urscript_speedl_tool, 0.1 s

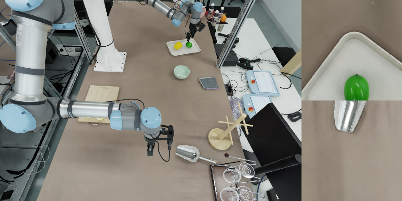R 7 817 270, 1 100 -1, -10 -1 -99, 88. L 386 921 1335, 0 100 0, -65 0 -76, 74. Camera 1016, 0 83 56, 100 0 0

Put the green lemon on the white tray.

speedl(in_tool([0.000, 0.000, 0.000, 0.00, 0.00, 0.00]), a=5) # right
rq_move(0) # right
speedl(in_tool([0.000, 0.000, 0.000, 0.00, 0.00, 0.00]), a=5) # left
rq_move(38) # left
